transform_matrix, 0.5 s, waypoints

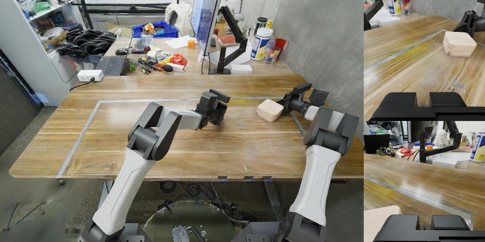R 623 -466 9, 85 47 -24, 47 -88 -4, 0. L 513 -158 17, 59 -69 -43, -74 -67 6, 0. Camera -74 30 620, 69 1 -72, -1 -100 -2
right matrix: 0.230 0.474 0.850 0.623 0.082 -0.879 0.469 -0.466 0.970 -0.038 -0.241 0.009; gripper: 0.000
left matrix: 0.329 -0.739 0.587 0.513 -0.281 -0.671 -0.686 -0.158 0.901 0.061 -0.429 0.017; gripper: 0.000

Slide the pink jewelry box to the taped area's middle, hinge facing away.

right matrix: 0.177 0.559 0.810 0.613 0.120 -0.829 0.546 -0.418 0.977 0.001 -0.214 0.031
left matrix: 0.342 -0.830 0.441 0.519 -0.267 -0.536 -0.801 -0.088 0.901 0.156 -0.405 0.059
